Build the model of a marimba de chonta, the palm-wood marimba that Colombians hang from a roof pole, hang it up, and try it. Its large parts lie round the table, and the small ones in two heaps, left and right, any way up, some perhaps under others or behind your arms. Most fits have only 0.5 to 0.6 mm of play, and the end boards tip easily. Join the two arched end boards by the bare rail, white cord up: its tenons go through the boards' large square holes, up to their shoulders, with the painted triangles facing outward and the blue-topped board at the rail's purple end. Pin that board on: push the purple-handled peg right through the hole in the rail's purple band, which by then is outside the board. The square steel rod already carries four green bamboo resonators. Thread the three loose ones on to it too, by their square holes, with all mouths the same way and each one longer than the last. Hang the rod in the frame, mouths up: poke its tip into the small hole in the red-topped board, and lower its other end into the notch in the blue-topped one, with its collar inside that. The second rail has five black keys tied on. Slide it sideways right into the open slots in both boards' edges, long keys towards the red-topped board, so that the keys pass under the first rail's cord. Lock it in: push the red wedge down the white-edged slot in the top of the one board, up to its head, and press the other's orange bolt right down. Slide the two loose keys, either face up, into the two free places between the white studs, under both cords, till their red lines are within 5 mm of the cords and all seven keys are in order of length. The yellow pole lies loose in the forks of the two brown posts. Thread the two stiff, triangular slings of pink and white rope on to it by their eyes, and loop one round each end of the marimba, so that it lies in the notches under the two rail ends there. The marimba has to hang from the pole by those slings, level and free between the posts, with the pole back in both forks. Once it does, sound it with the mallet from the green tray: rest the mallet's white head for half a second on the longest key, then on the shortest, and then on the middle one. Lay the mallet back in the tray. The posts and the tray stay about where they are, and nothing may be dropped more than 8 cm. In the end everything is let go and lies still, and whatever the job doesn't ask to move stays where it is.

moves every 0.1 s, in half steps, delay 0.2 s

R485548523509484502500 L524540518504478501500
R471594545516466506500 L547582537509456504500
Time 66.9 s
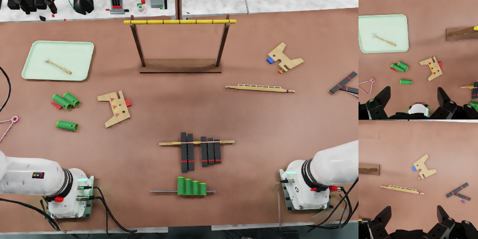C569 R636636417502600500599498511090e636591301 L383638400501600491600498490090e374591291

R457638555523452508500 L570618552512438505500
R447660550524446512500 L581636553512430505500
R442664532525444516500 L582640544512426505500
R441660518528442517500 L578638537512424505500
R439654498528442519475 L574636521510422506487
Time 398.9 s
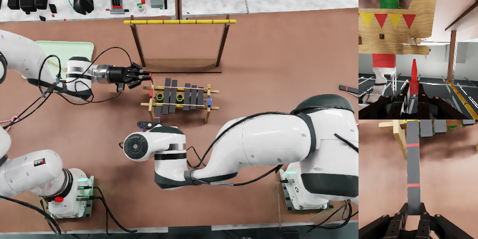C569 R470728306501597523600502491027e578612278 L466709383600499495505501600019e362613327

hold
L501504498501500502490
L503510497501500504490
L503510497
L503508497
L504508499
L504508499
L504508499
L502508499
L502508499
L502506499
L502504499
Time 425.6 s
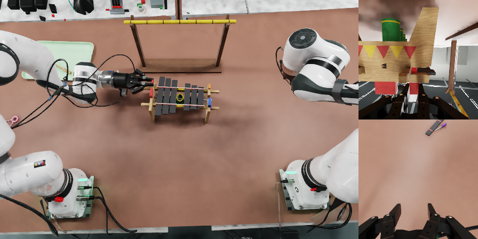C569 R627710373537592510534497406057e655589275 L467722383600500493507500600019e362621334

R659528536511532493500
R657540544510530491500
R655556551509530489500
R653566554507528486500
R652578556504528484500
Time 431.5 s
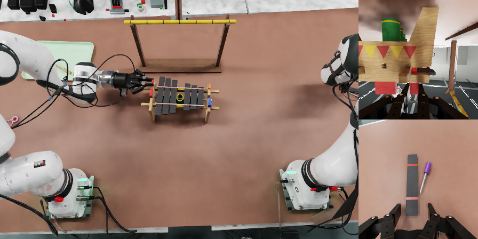C569 R718757392547587486471500404057e636615339 L467722383600500493507500600019e362621334

R501502502498500501460
R499496498498500501460
R497494497500500500473
R497496495498502501473
R497496495498502501473
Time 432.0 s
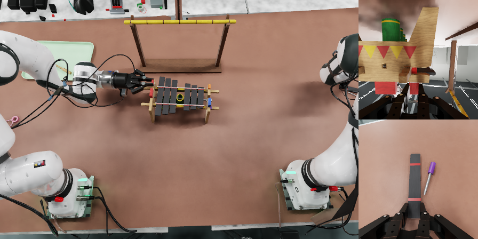C569 R719759393548587486471500404027e637617340 L467722383600500493507500600019e362621334

R497496495
R497496495
R497496497
R498494499
R496494499
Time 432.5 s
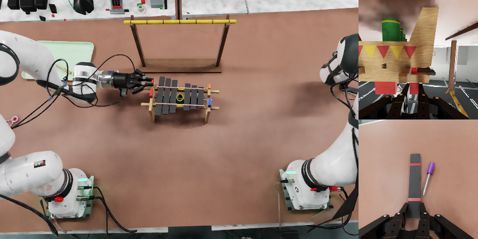C569 R719759392548586485471499404027e637617340 L467722383600500493507500600019e362621334

R496494501
R496496501
R498496501
hold
hold
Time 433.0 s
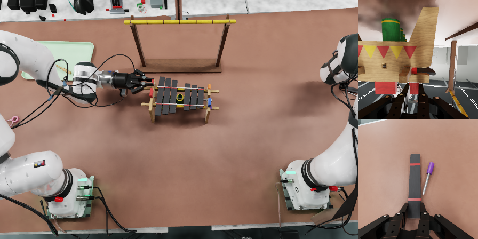C569 R719758393548586485470499404027e637616340 L467722383600500493507500600019e362621334

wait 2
R497466497
R497432497500498500490
R468398496502490499490
R438378492500482500490
R394378483500472500490
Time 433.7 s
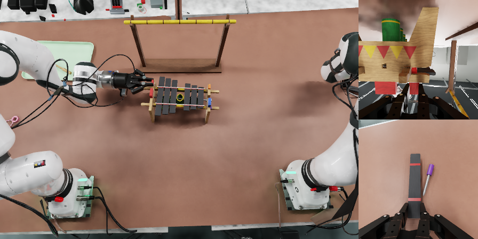C569 R719752394548587485470500405027e636612335 L467722383600500493507500600019e362621334

R365388475501466502490
R349396470501462502490
R347402469502464501490
R349404470502464501490
R352404474505464503490
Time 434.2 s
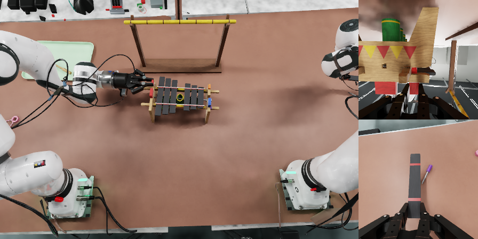C569 R697731394550586493491498400027e634597314 L467722383600500493507500600019e362621334

R350412474505464503490
R348420475507464502490
R343436472508464500490
R343448472508464500490
R342466468508466498490
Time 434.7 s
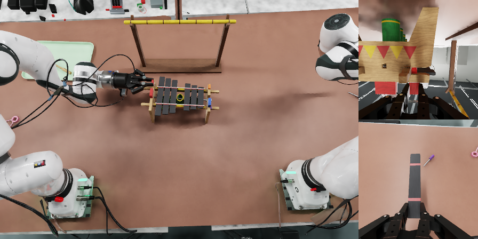C569 R664714389548588505517497401027e644588289 L467722383600500493507500600019e362621334

R344478468510468497490
R344486468509470495490
R344492468509470495490
R342492466507470496490
R339494465506472498490
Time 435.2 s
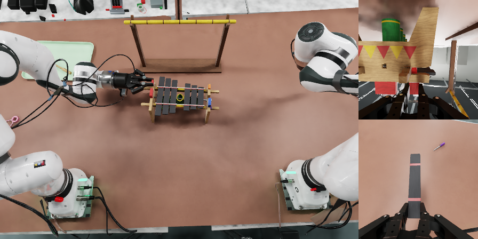C569 R632711382546587517538498408027e648588280 L467722383600500493507500600019e362621334

R338494459504472501490
R339494457504474501490
R341496450504474501490
R344496445504474501490
R345496439504474499490
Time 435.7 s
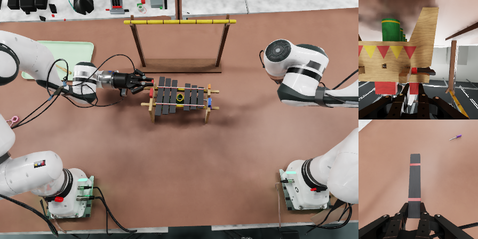C569 R604709374541587526556499417027e645587280 L467722383600500493507500600019e362621334

R346496436504474499490e446498506
R347496432504476499490
R346500430504476499490
R346502428503476497490
R343504426503476497490
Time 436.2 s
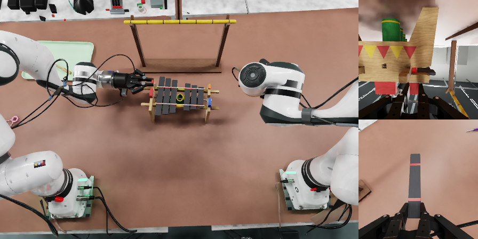C569 R576707359533588535572500430027e640587279 L467722383600500493507500600019e362621334

R341506427503476497490
R339508426504476499490
R338516424502474499490
R338524422502472499490
R339534419502470499490
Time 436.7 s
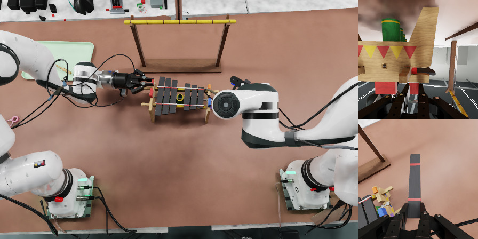C569 R548706342526587542585501447027e630588280 L467722383600500493507500600019e362621334

R339542417502468499490
R342552421502466499490
R345558424502464499490
R352558436502464501490
R359556445502462501490
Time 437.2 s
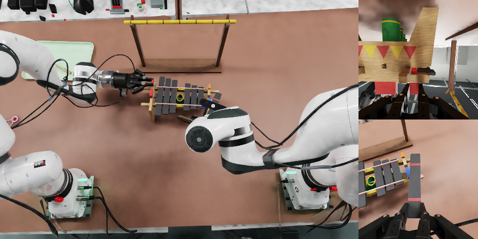C569 R521711322516587546595499468027e614591281 L467722383600500493507500600019e362621334

R372550456505464503490
R384546461505468503490
R399544471505472503490
R410544481505474503490
R428548503505480503490
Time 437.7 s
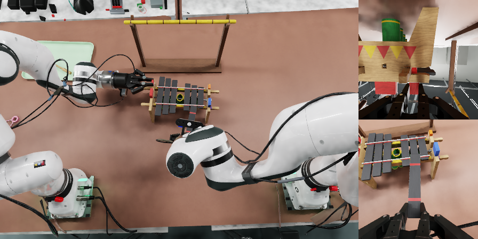C569 R505717313508587548599499485027e602595281 L467722383600500493507500600019e362621334

R445552519505486503490
R459554532503490503490
R466554542503492503490e458528528
R471544537503492503490
R472532526503494503490
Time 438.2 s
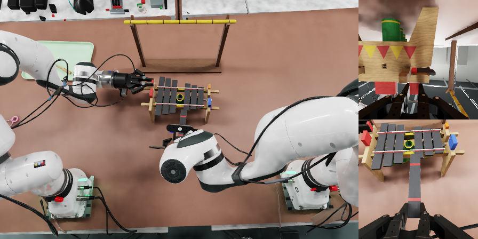C569 R499724314506587549600499491027e596598283 L467722383600500493507500600019e362621334

R472524512503494503490
R471518506503494505490
R472518503503494505490
R474518505503494503490
R479518506
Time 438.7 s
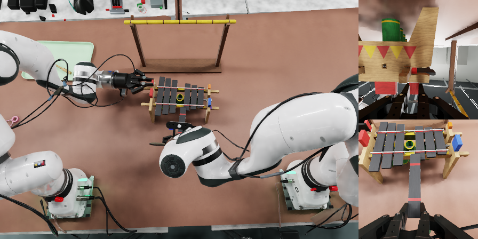C569 R498725316505587549600499492027e594599284 L467722383600500493507500600019e362621334

R485516504
R490510503
R496504501
hold
R502494499
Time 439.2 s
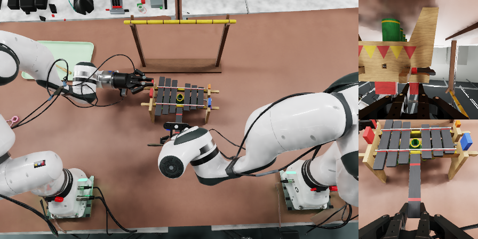C569 R495728317503587550600500494027e592601285 L467722383600500493507500600019e362621334

R504494499
R504494499
R504496501
R504496501
R504496501
R504496501
R504496501
R505496505
R507496511
R506498515
R507498517
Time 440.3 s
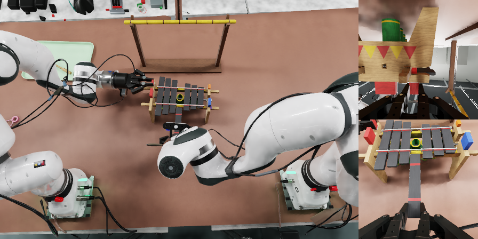C569 R495727317503587550600500494027e592601285 L467722383600500493507500600019e362621334

R507500517
R507500517
R506500513
R505500509
R503504505
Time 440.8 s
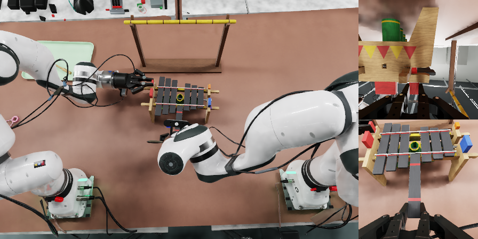C569 R496727320504586550600501492027e592601286 L467722383600500493507500600019e362621334

R503508503
R503512503
R503514503
R503514503
R502514501
R504512507
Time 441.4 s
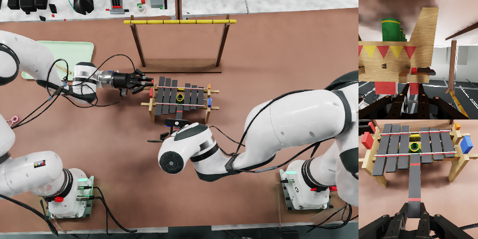C569 R496727320503586550600501493027e592601286 L467722383600500493507500600019e362621334

R503510512
R504508515
R503506520
R505506519
R505506517
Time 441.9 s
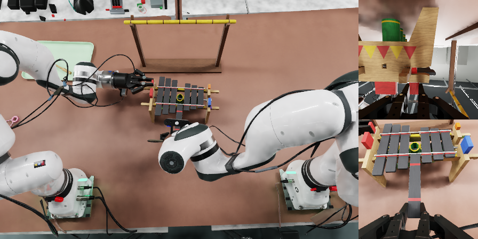C569 R495727321503586550600501493027e592601286 L467722383600500493507500600019e362621334

R505506517
R504506515
R504506515
R504506515
R503506512
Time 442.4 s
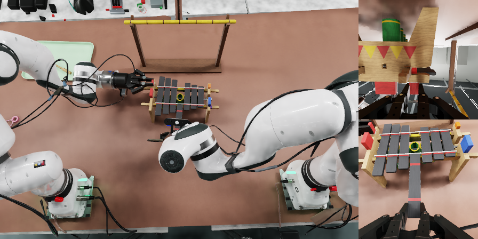C569 R496728321503587550600501493027e592601287 L467722383600500493507500600019e362621334

R500504508
R499502504 L501502496
L501502496
L503502495
L503502495
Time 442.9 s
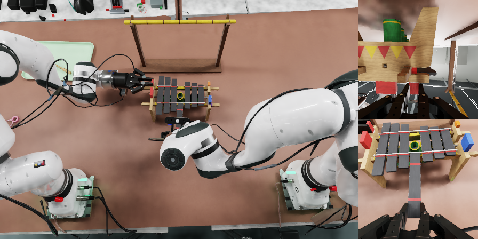C569 R496728323503587550600500494027e592601287 L466722383600500494506500600019e362621334

L503502495
L503502495
L503502495
L503502495
L503502495
L503502495
L503502495
R499498496 L501502498
R502498491 L500502500
R506498490499496502490
R509498487497494503490
R513498488495490503490
R519496487495490505490
R519494485497492505490
R517492485497494503490
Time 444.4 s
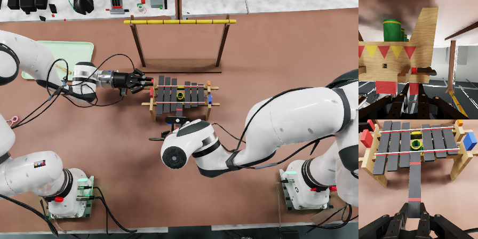C569 R496729323501587548600501497027e593600287 L466722383600500494506500600019e362621334

R513492486
R511492487
R510492485
R510492485
R510492485
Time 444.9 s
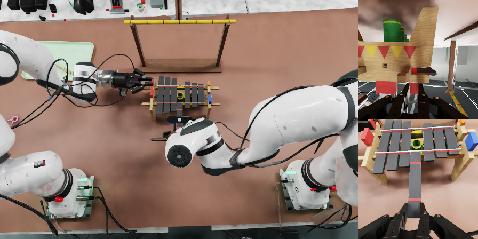C569 R497729323499588548600502499027e594599287 L466722383600500494506500600019e362621334

R509494487
R509496487
R508500490
R506504490
R502504491
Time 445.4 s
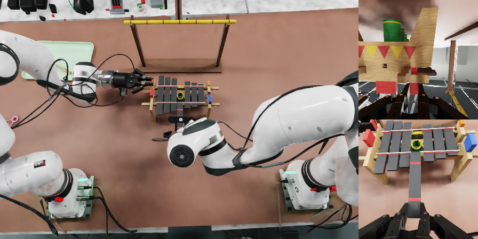C569 R498727322498588548600503500027e596598287 L466722383600500494506500600019e362621334

R500504494
R499502496
hold
hold
hold
R498502501496502501490
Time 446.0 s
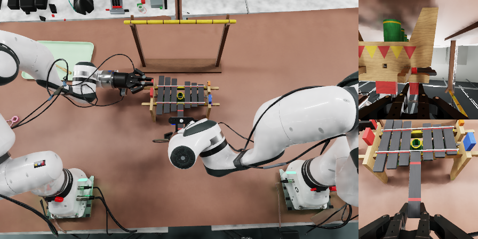C569 R498728321498588547600502500027e596598287 L466722383600500494506500600019e362622334

hold
R497502503494500500490
R497502505
R495500505
R495500505
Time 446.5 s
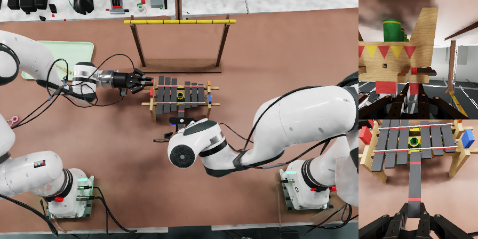C569 R499728321499589546600503498027e596598287 L466722383600500494506500600019e362622334

R495500503
R495500503
R496500501
hold
hold
